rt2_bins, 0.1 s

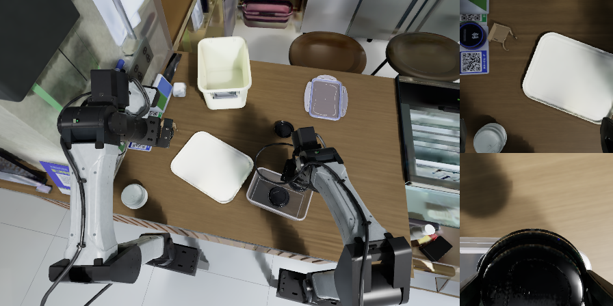R 301 -141 108, 20 -4 -98, -15 -99 1, 71. L 273 277 320, 49 1 -87, 1 -100 -1, 98. Camera -11 -10 873, 42 13 -90, 22 -98 -4

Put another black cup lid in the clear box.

0 124 132 127 128 128 128 85 128 128 128 128 128 128 2
